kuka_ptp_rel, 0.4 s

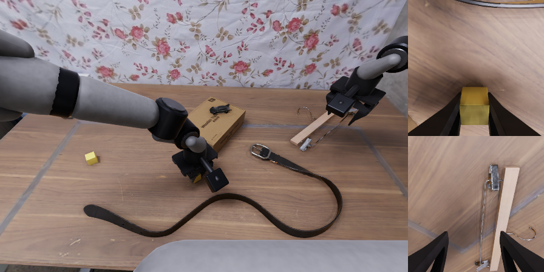R joints -78 65 -74 -86 -12 -26 -70, 495 -324 151, 6 -7 -100, 77 64 0, 54. L joints -80 41 -100 -109 -12 8 -55, 385 76 18, 0 0 -100, -57 82 0, 25. Torso joints 640. Base. Camera 66 61 503, 70 -1 -71, 0 -100 2

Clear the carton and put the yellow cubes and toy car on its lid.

R: GRIP(54.3)
L: PTP_REL {A1 -4.63, A2 2.08, A3 3.17, A4 -0.67, A5 3.72, A6 -3.07, A7 -3.88}
L: GRIP(12.3)
